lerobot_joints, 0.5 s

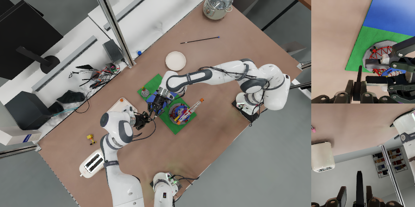R joints 26 51 28 -71 67 129 82, 450 211 266, -36 90 -25, -92 -30 25, 30. L joints 41 9 -65 -111 -21 103 -33, 445 245 299, -37 -38 -85, 36 -90 24, 11. Camera 409 205 1181, 10 -9 -99, -68 -74 0
{"right_j1.pos": 26.3, "right_j2.pos": 50.8, "right_j3.pos": 28.4, "right_j4.pos": -71.4, "right_j5.pos": 67.1, "right_j6.pos": 128.6, "right_j7.pos": 82.4, "right_grip.pos": 36, "left_j1.pos": 41.3, "left_j2.pos": 9.5, "left_j3.pos": -64.6, "left_j4.pos": -111.3, "left_j5.pos": -20.8, "left_j6.pos": 103.1, "left_j7.pos": -33.4, "left_grip.pos": 13}

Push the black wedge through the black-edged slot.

{"right_j1.pos": 20.5, "right_j2.pos": 45.9, "right_j3.pos": 28.7, "right_j4.pos": -78.7, "right_j5.pos": 67.8, "right_j6.pos": 124.9, "right_j7.pos": 80.3, "right_grip.pos": 35, "left_j1.pos": 41.5, "left_j2.pos": 9.1, "left_j3.pos": -64.8, "left_j4.pos": -111.4, "left_j5.pos": -21.4, "left_j6.pos": 103.3, "left_j7.pos": -33.1, "left_grip.pos": 0}
